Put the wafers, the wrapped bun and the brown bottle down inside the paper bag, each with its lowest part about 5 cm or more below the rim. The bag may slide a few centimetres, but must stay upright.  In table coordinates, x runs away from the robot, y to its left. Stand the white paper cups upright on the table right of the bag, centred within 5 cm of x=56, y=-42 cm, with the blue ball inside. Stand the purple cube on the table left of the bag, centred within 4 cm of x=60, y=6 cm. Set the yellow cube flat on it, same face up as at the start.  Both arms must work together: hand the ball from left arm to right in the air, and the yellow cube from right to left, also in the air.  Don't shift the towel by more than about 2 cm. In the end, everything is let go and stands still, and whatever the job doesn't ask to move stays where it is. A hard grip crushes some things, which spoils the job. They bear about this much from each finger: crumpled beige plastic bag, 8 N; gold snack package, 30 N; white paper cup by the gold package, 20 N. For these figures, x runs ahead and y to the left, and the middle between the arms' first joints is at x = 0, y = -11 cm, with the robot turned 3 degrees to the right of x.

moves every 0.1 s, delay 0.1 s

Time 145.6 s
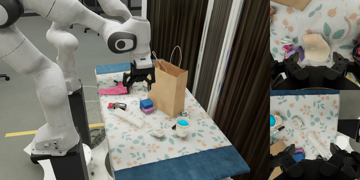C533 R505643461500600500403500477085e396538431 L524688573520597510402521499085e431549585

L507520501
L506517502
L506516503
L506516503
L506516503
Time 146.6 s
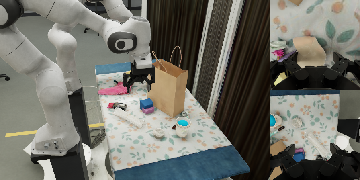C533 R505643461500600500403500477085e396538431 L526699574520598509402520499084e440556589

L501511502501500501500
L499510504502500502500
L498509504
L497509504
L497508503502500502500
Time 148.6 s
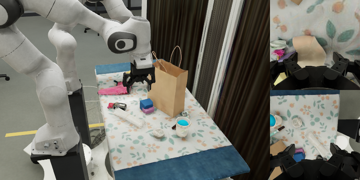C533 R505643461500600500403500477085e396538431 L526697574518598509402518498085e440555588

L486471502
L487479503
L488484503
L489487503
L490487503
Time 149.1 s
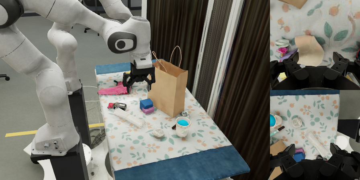C533 R505643461500600500403500477085e396538431 L525692573518598510402519499085e435551586

L492486503
L495487503
L497490503
L499495501
hold
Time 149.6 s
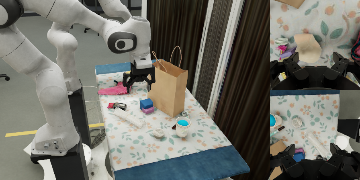C533 R505643461500600500403500477085e396538431 L522689574518598511402518499085e432549584

L502503499
L503504499
L503504499
L503504499
L503504499
L503504499
L503504499
L503503499
L503503499
L504502499
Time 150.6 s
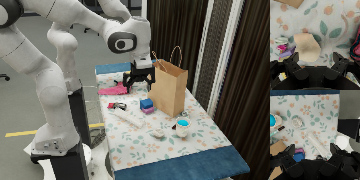C533 R505643461500600500403500477085e396538431 L522689574518598511402518499085e431548584

L503501500
L503500500
hold
hold
hold
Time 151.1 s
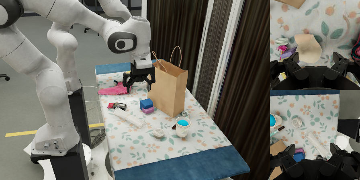C533 R505643461500600500403500477085e396538431 L523689574518598511402518499085e432549584

hold
hold
L500480504497504497460
L500461508494507494460
L504462523494509492460
L502469539497508492460
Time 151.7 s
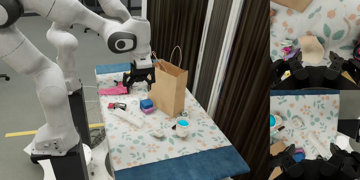C533 R505643461500600500403500477085e396538431 L525685574520598504402520502062e431548586

L499483544499507493460
L499492535498506495465
L500500523497505496479
L502505512496504497493
L504509505496504497500
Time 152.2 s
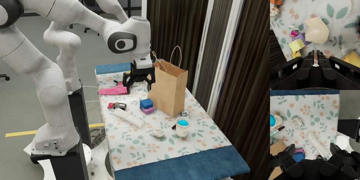C533 R505643461500600500403500477085e396538431 L527679590527596501404527509008e425547591

L503511500496503498500
L503511498497502499500
L502511498
L501510499
L501510499500501500500
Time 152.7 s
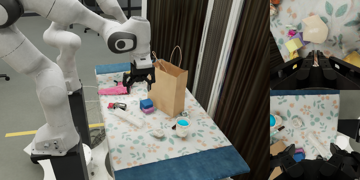C533 R505643461500600500403500477085e396538431 L527683592527596497404527510008e426549595

L501510498
L502507498
L503504498
L503502499
L503501500
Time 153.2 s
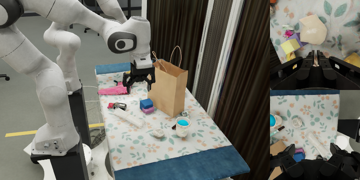C533 R505643461500600500403500477085e396538431 L526686591526597496404526510008e428550595

L503500500
L502500499
hold
hold
hold
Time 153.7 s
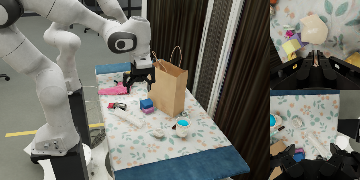C533 R505643461500600500403500477085e396538431 L527686591527596497404527511008e428551596

hold
hold
L503504499500500499500
L507508499500500498500
L507513498
L507517498
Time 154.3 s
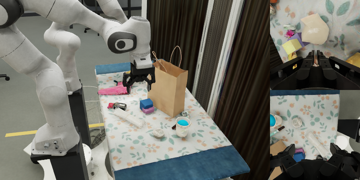C533 R505643461500600500403500477085e396538431 L528687591528596497405529511008e429552596

L506519498
L507519499
L507518498
L507517498
L504511494
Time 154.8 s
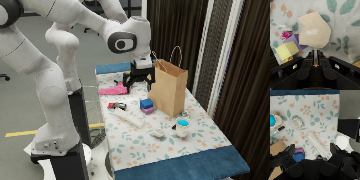C533 R505643461500600500403500477085e396538431 L530694590528596497405529511008e435555597

L502506490
L500501488
L499498487
L498497487
L497496486
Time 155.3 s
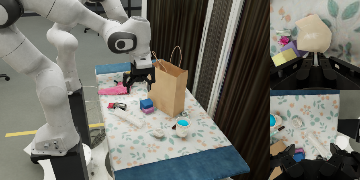C533 R505643461500600500403500477085e396538431 L530697586528596496405529511008e438557595

L496496491
L495495492
L494494493
L494494493
L492494493501500501500
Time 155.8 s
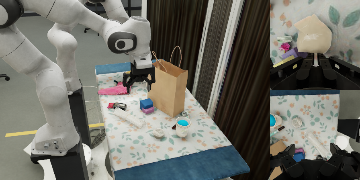C533 R505643461500600500403500477085e396538431 L531698582529596496405529511008e440557593

L491495493
L489495493
L489495495
L490494498
L492492500
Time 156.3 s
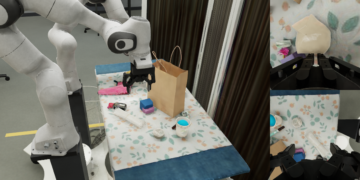C533 R505643461500600500403500477085e396538431 L530699578528596495405528511008e441557592

L493491502
L493491503
L493491503
L494491503
L495492502
L496494501
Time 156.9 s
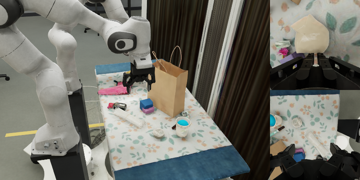C533 R505643461500600500403500477085e396538431 L529698578528596496405528511008e440557591

L498497501
hold
hold
L501503500
L501503499
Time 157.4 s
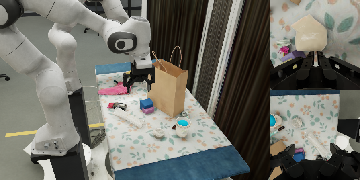C533 R505643461500600500403500477085e396538431 L527696579528596497405528511008e438555590

L501503499
L501503499
L501502499
L501502499
L501502499
L501502499
L501502499
L501502499
L501502499
L502502499
L502501499
L502501500
L503500500
L503500500
L503500500
L502500500
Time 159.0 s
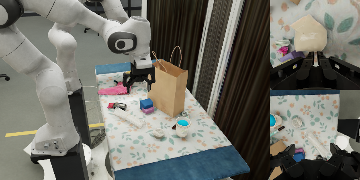C533 R505643461500600500403500477085e396538431 L527697579528596497405528510008e439555590

hold
hold
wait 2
L494489503501500502500
L489478506501500503500
L484462504501500504540
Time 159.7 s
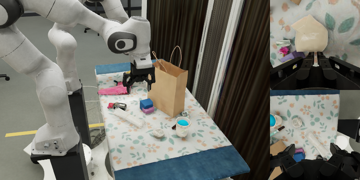C533 R505643461500600500403500477085e396538431 L528697578527596496404527510008e438555590

L480447504501499503540
L480454500502499503540
L480469497503499504540
L482485492503498505540
L487495488501498506540
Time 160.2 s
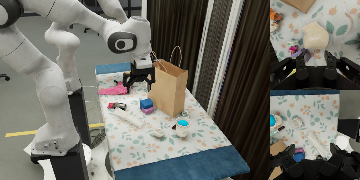C533 R505643461500600500403500477085e396538431 L527684576524597493403524509050e429549590

L491498487500497506529
L495499488500497506517
L499500488500497505506
L502502487500496505500
L504506490500496503500
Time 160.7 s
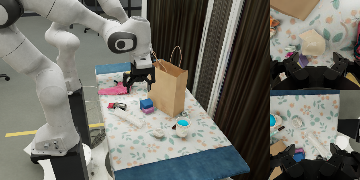C533 R505643461500600500403500477085e396538431 L526684571517598492402518508084e430549588

L505510493499496502500
L504512498500497501500
L503511502
L503511504
L504510504
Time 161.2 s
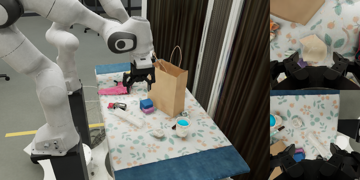C533 R505643461500600500403500477085e396538431 L527686567515598491401516506084e433550588

L504511504501498499500
L505511504
L504509505502499498500
L504506505502499498500
L503504505502499498500
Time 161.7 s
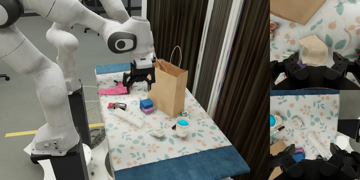C533 R505643461500600500403500477085e396538431 L528689566514598490401515505084e435552589

L503502505502499498500
L502501505502499497500
L502501505502499497500
L501502504
L499502503
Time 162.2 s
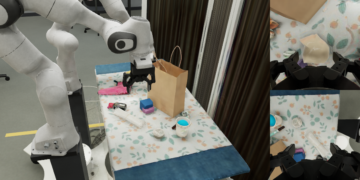C533 R505643461500600500403500477085e396538431 L529689567516598491401517504084e435553589

L498502501
L498501500
L498500499
L498499500
hold
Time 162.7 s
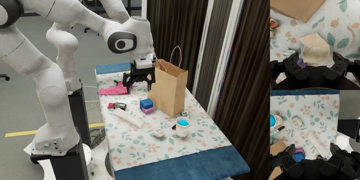C533 R505643461500600500403500477085e396538431 L529690568517598492402517504084e436553590

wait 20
L502503498
L504506498
L504506497
L505509497
L506512497500500499500
L506512497
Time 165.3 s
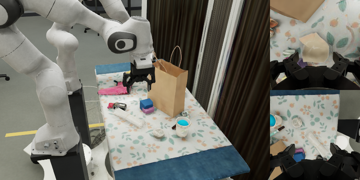C533 R505643461500600500403500477085e396538431 L529690568517598492402518504084e435553589

L506515496
L506517495
L506517495
L506518495
L507520495
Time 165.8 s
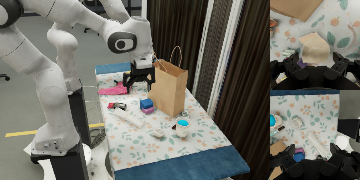C533 R505643461500600500403500477085e396538431 L529692568518598493402518505084e437553588

L508519496
L508520496
L509520496
L510519496
L511519496
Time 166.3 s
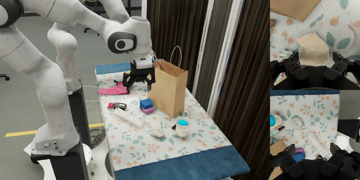C533 R505643461500600500403500477085e396538431 L528694568518598493402518505084e438554588

L512520496
L512519496
L512520496
L512521496
L512520496
